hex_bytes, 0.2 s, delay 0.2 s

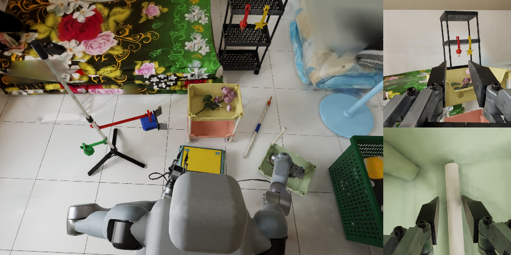R 716 1517 434, 57 82 -3, -51 33 -80, 28. L -8 1080 425, 32 -33 89, 95 8 -31, 25. Camera 1535, 2 89 45, 100 -2 0

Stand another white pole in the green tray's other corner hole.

8027F980080A7FC7FAFFF800800800800800800BF1
